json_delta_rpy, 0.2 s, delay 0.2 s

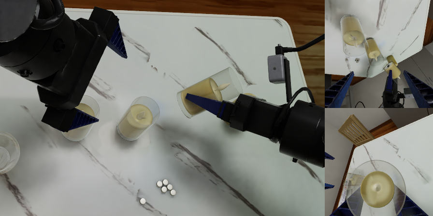R 380 -101 115, 56 65 -51, 22 -72 -66, 51. L 378 69 163, 3 -60 -80, 85 -41 33, 103. Camera 151 199 716, 31 -34 -89, -11 -94 32

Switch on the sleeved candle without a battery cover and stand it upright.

{"right": {"position": {"x": -3.2, "y": -4.9, "z": -13.9}, "rotation": {"roll": -7.9, "pitch": -1.8, "yaw": 0.2}, "grip": 0.08}, "left": {"position": {"x": -8.0, "y": 4.4, "z": -9.2}, "rotation": {"roll": 4.3, "pitch": -4.2, "yaw": -5.7}}}
